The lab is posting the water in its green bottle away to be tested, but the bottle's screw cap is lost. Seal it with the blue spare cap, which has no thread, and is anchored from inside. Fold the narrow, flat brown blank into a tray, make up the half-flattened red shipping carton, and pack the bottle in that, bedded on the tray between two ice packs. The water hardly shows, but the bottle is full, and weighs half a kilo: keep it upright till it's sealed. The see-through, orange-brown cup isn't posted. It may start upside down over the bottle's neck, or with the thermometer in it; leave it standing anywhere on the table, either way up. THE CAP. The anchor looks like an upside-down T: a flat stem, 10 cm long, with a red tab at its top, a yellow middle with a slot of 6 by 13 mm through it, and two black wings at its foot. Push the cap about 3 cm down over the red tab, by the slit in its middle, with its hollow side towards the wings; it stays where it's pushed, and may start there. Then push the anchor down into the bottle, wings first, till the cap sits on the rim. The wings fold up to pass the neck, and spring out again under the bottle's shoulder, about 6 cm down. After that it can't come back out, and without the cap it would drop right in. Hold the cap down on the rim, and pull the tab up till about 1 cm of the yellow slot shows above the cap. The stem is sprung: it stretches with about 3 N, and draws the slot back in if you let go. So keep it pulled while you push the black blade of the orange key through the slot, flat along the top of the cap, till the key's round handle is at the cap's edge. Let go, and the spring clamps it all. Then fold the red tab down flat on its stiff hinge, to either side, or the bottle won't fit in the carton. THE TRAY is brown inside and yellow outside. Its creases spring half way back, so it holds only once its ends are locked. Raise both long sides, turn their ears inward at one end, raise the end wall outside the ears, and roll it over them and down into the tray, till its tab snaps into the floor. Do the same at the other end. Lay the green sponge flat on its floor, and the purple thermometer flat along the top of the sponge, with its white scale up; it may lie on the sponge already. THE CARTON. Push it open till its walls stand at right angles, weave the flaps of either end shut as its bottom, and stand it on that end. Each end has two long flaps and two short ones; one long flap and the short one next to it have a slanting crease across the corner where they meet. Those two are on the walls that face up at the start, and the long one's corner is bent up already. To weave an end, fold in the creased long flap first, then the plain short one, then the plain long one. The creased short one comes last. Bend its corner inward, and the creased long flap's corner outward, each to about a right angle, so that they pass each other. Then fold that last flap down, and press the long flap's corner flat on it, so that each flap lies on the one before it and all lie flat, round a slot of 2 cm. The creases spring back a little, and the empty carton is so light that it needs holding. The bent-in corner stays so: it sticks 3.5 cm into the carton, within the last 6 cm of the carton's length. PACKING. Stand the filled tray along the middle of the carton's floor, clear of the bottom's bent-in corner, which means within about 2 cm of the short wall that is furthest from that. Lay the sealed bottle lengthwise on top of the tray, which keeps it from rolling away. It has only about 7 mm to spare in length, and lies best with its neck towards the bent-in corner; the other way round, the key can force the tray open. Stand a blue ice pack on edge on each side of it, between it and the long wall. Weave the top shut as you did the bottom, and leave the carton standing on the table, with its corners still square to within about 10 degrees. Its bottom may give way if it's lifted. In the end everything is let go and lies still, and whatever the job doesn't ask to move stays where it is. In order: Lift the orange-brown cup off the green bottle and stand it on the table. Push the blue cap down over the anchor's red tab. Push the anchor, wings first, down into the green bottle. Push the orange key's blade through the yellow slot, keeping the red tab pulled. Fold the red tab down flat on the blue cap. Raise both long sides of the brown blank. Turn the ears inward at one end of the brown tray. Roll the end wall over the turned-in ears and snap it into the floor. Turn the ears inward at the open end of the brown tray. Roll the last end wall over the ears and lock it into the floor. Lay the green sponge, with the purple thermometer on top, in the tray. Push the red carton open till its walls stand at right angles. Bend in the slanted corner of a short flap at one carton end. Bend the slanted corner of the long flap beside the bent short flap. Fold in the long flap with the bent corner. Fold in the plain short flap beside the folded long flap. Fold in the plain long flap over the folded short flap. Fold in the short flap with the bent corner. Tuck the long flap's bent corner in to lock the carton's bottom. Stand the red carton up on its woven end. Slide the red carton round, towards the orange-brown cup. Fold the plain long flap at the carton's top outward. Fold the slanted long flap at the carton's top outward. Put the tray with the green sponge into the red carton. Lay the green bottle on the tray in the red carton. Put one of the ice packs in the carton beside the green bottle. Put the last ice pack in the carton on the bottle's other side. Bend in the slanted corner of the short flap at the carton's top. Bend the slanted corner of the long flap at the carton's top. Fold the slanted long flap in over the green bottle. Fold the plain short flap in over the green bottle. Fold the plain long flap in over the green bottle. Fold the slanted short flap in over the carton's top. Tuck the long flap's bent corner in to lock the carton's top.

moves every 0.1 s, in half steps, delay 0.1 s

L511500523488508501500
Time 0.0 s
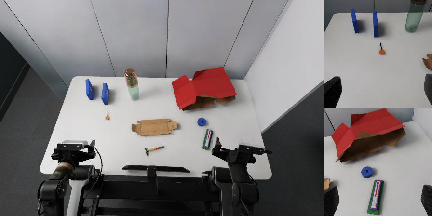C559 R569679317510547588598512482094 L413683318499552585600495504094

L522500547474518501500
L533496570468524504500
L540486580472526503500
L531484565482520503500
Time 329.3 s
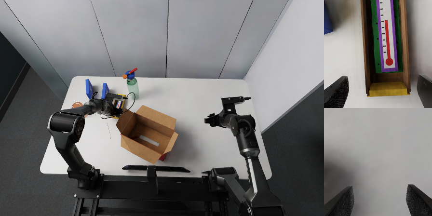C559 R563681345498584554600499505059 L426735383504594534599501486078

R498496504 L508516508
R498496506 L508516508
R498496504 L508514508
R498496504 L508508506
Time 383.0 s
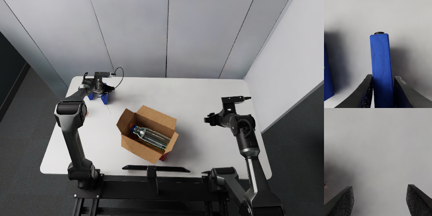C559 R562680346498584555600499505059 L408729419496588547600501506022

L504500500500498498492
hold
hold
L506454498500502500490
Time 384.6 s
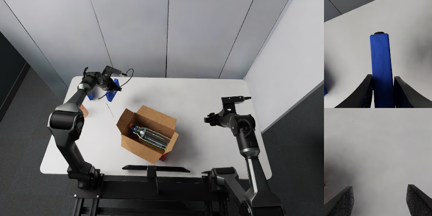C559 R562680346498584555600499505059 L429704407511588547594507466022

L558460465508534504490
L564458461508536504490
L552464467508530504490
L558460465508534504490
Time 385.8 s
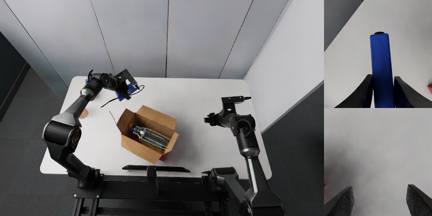C559 R562680346498584555600499505059 L454690394530584545563518425022

L556456467514532499490
L560450465516536499490
L572442458520544499490
L578438456522546499490
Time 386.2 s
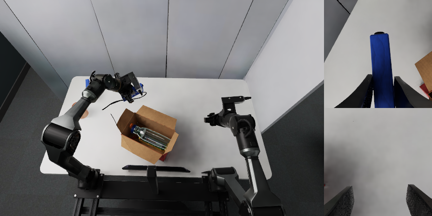C559 R562680346498584555600499505059 L463686389537582543548523415022

L578436456522546499490
L576438456522546499490
L572448448520546499490
L567460441516546501490
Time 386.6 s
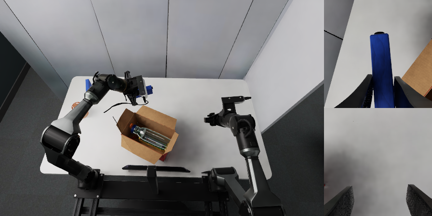C559 R562680346498584555600499505059 L474679382547579540525531409022

L555484429510546504490
L542504424504542506490
L529510433502534504490
L525524429498532504490
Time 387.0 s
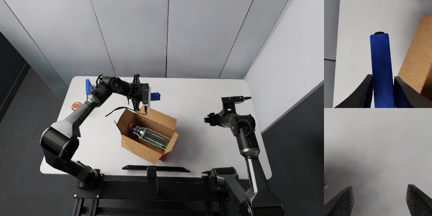C559 R562680346498584555600499505059 L483678373553579531502535407022

L524530425496534506490
L523526431496532504490
L523526429496532504490
L521524431496532504490
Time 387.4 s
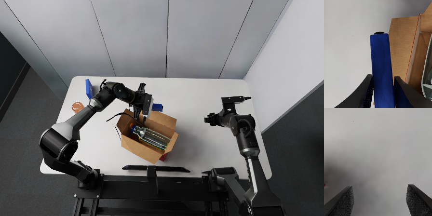C559 R562680346498584555600499505059 L486684363553582520485532407022

L521524435498530504490
L516514451498522500490
L512510457498518500490
L510506461498516500490
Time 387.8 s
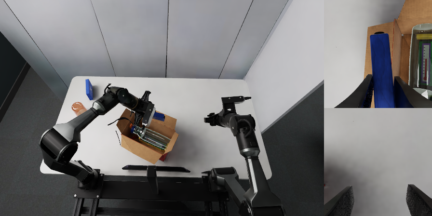C559 R562680346498584555600499505059 L488688355553584511471530409022

L510508461498516500490
L510506463498516500490
L508506468498514498490
L509504470498512498490
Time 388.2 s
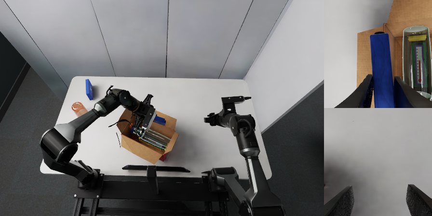C559 R562680346498584555600499505059 L490690351552585507464529411022

L507504470498512498490
L509504472498512498490
L507504472498510500490
L505502478498508498490
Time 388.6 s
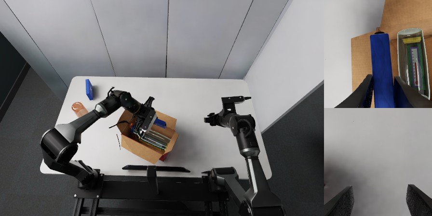C559 R562680346498584555600499505059 L491691348552585504460528413022

L503500482
L501500486
L501498486
L501498488
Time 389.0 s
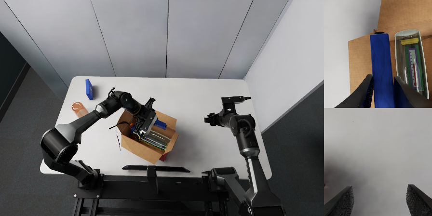C559 R562680346498584555600499505059 L491692347552585503458528413021

L501496488
L501496488
L501496488
L501496488
L501496488
L502496490
L502496492
L502498496
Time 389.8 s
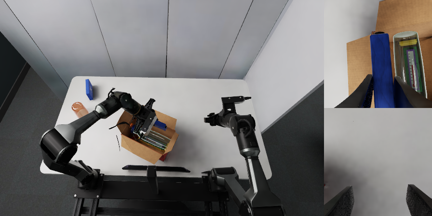C559 R562680346498584555600499505059 L491692346553585502458528414021

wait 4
L504522504490500504490
L507546512482500509490
L509562518481500511490
L511566523481498511490
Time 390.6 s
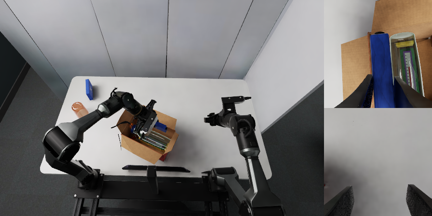C559 R562680346498584555600499505059 L492696346551586496456522413021

L507560524488498507490
L505556522494498502490
L505554520
L503556518
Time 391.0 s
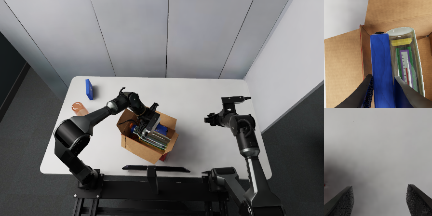C559 R562680346498584555600499505059 L493705347547587489455513412021

L499556516
L499556514
L499540512
L496538510
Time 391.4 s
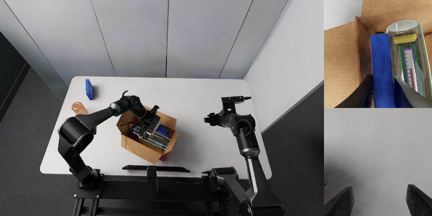C559 R562680346498584555600499505059 L494713348548587490455514412021

L496534508
L496536508
L496530506
L496526506
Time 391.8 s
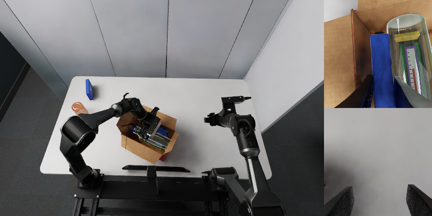C559 R562680346498584555600499505059 L494717348548587490456515412021

L496526506
L496528506
L496530506
L494530504
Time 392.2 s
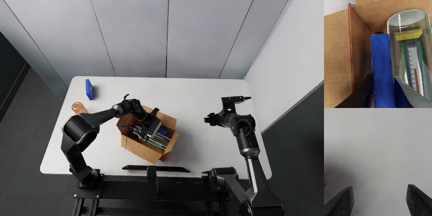C559 R562680346498584555600499505059 L494719349548587491456515412021

L494524504
L496518504
L496514504
L494512504
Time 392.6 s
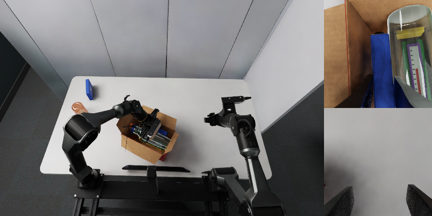C559 R562680346498584555600499505059 L494721349549587491456515412021

L494512504
L494512504
L494512504
L494512504
L496510504
L496508502
L498504500
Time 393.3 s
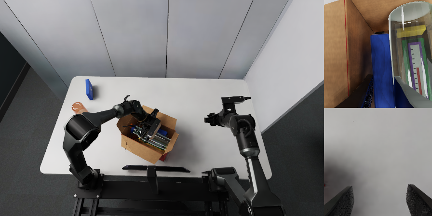C559 R562680346498584555600499505059 L494722349548587491456515411021

L498504500
L498504500
L498504500
L498504500
L498504500
L498504500
L498504500
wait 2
L498504500500500502514
L498504500500500502509
L498504498500500502505
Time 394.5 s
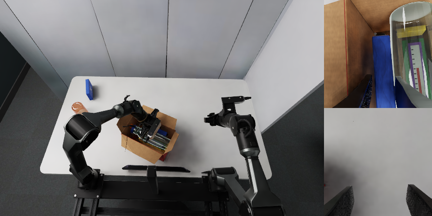C559 R562680346498584555600499505059 L494722349548587491457514411027

L498504500
hold
hold
hold
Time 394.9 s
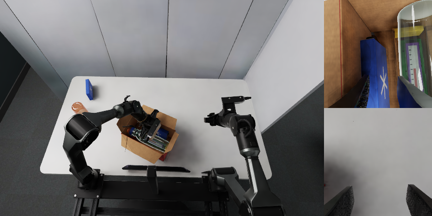C559 R562680346498584555600499505059 L493723348548587490457513411030

hold
hold
hold
L500468502
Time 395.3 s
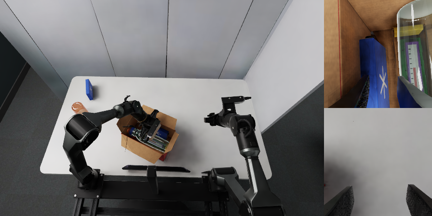C559 R562680346498584555600499505059 L493723348547588490456513411030

L500438502
L502400502506500490500
L504370500511500481500
L491370516513490479500
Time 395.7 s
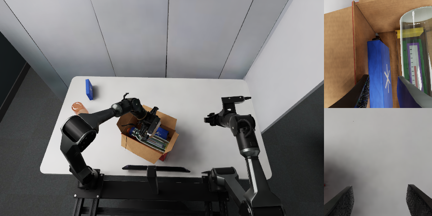C559 R562680346498584555600499505059 L493715350548587492457516411030

L480378537513480481500
L467410556507470488500
L459438566504464492500
L466462552502470496500
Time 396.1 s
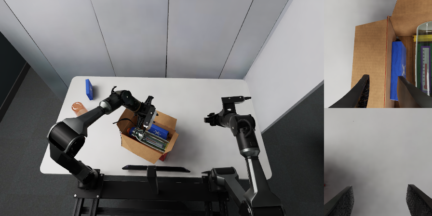C559 R562680346498584555600499505059 L490699357556583505470525408030

L467466554500470498500
L465464562502468496500
L469464558502470496500
L467468560502468496500
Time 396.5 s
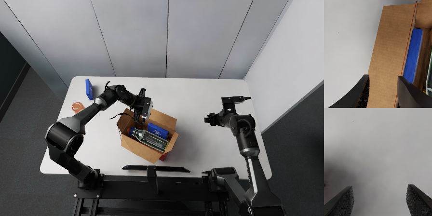C559 R562680346498584555600499505059 L484695366554583514487525404030

L465468566502466496500
L467472562502470496500
L457478562500466496500
L449484563498462496500
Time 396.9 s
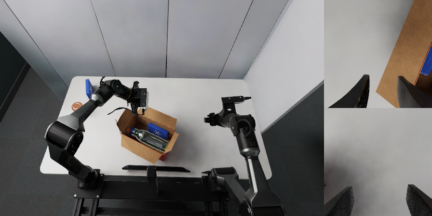C559 R562680346498584555600499505059 L478692376552582524505525403030

L460488546498470496500
L450496540496468498500
L438504535492464498500
L451502526494472498500
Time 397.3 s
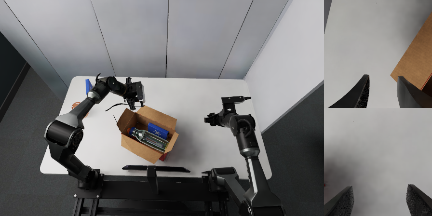C559 R562680346498584555600499505059 L470692383547583530523522405030

L445506527492468498500
L435514527490464500500
L447512521492472500500
L441514521492468500500
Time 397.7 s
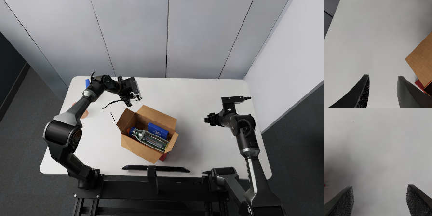C559 R562680346498584555600499505059 L461693388541584535540518410030

L435516523492464498500
L449512519494472498500
L441514523492468498500
L435516525492464498500
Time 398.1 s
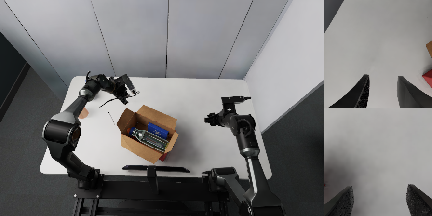C559 R562680346498584555600499505059 L452696391534586538555514418030

L447512521494470498500
L441510525496468498500
L433512527494466498500
L445508523496472498500
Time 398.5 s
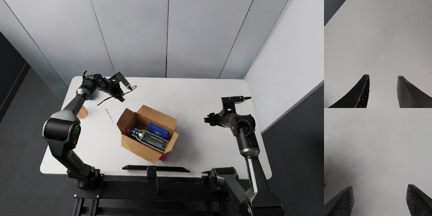C559 R562680346498584555600499505059 L442699395528588540569510429030

L441508525496468498500
L435504531498464496500
L445500529500470496500
L439502531500468498500
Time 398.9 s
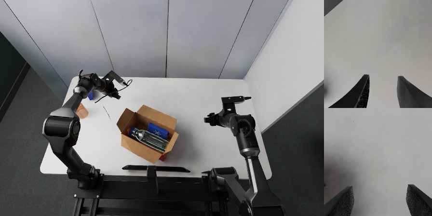C559 R562680346498584555600499505059 L432702398521589540581507442030

L434504533500466498500
L445500529502472498500
L437502531502468498500
L432502533502464496500
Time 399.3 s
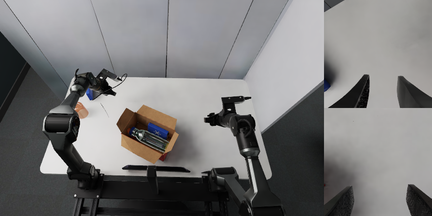C559 R562680346498584555600499505059 L423705402514590541590505457030

L441500529502470498500
L435502531502468498500
L432502533504466498500
L439500531504470498500
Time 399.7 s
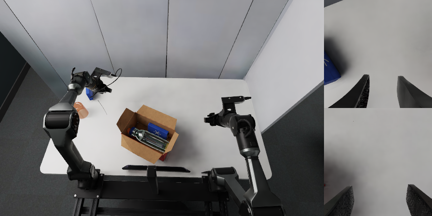C559 R562680346498584555600499505059 L413708406508590542597504474030

L433500531504468498500
L428502534506466498500
L437500531506470498500
L433502531506468498500
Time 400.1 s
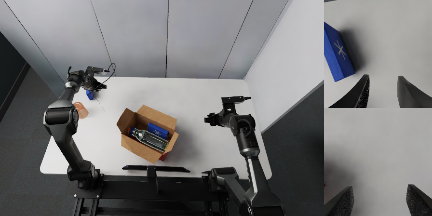C559 R562680346498584555600499505059 L403710410501590543600502493030

L433500531506470498500
L435498531506470498500
L455494522506480500500
L463492520506484500500
